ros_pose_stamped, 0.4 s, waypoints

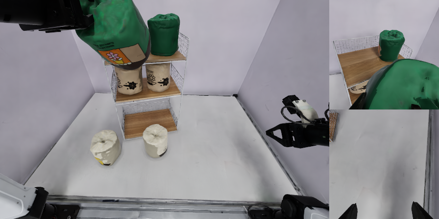R 205 -379 250, 68 16 -72, 22 -98 0, 66. L 211 149 568, 91 -36 -19, -34 -93 14, 46. Camera -87 6 590, 76 0 -66, 2 -100 2
right_pose: {position: {x: 0.2049, y: -0.3786, z: 0.2503}, orientation: {x: -0.921, y: -0.101, z: -0.373, w: 0.043}}
right_gripper: {position: 0.0658}
left_pose: {position: {x: 0.2107, y: 0.1494, z: 0.5678}, orientation: {x: 0.766, y: -0.088, z: 0.616, w: 0.163}}
left_gripper: {position: 0.0462}

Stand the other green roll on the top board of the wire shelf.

right_pose: {position: {x: 0.2048, y: -0.3785, z: 0.2501}, orientation: {x: -0.921, y: -0.101, z: -0.373, w: 0.044}}
right_gripper: {position: 0.0663}
left_pose: {position: {x: 0.2162, y: 0.1556, z: 0.5641}, orientation: {x: 0.768, y: -0.073, z: 0.622, w: 0.134}}
left_gripper: {position: 0.0427}
